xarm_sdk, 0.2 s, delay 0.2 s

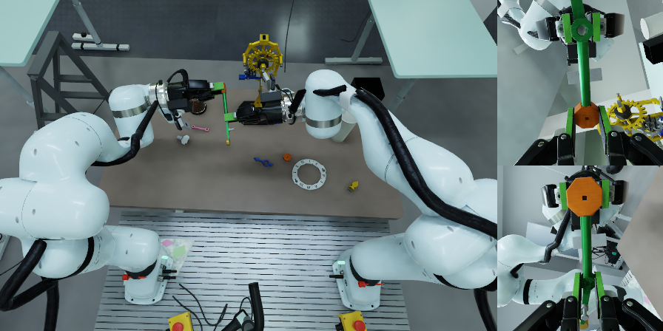R 372 93 335, -9 98 -16, 36 -12 -92, 20. L 462 123 367, 8 -98 15, 37 -11 -92, 32. Camera -143 27 1050, 44 0 -90, 3 -100 1
right.set_servo_cartesian([372.0, 93.0, 334.9, -99.8, -20.3, 8.4])
right.set_gripper_position(186)
left.set_servo_cartesian([462.5, 123.0, 366.9, -80.5, 20.7, -172.0])
left.set_gripper_position(301)

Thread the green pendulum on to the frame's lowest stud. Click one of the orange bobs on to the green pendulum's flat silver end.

right.set_servo_cartesian([375.0, 92.0, 335.7, -99.8, -20.4, 8.1])
right.set_gripper_position(3)
left.set_servo_cartesian([462.9, 120.3, 367.7, -80.6, 20.8, -172.6])
left.set_gripper_position(0)
